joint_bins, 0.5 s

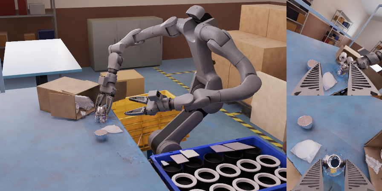R joints -10 -56 -75 -107 86 -54 -16, 563 -106 69, 38 32 -87, 64 -77 0, 71. L joints 107 40 -16 -122 -64 23 -25, 472 162 190, 73 -66 -20, -49 -70 52, 87. Camera 968 1747 857, -32 -88 -34, -94 34 0

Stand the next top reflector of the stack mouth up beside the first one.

120 87 140 90 115 163 159 140 106 118 131 152 67 167 132 188
